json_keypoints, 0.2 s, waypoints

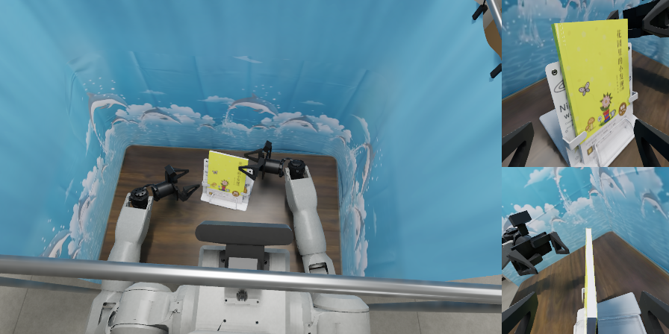R 558 32 202, 16 98 -7, 86 -18 -48, 89. L 486 240 174, 54 -79 -30, -78 -60 19, 89. Camera 22 -13 1310, 42 1 -91, 4 -100 1
{"right": {"points": [538.3, -86.3, 210.2, 511.3, 41.4, 228.4, 604.9, 22.2, 176.1]}, "left": {"points": [421.7, 334.5, 210.3, 443.6, 207.0, 184.8, 528.6, 272.5, 164.2]}}

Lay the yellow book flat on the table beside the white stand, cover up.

{"right": {"points": [538.2, -86.1, 210.1, 528.7, 38.0, 218.7, 587.6, 25.9, 185.7]}, "left": {"points": [421.8, 334.4, 210.5, 443.6, 206.9, 185.0, 528.6, 272.4, 164.4]}}
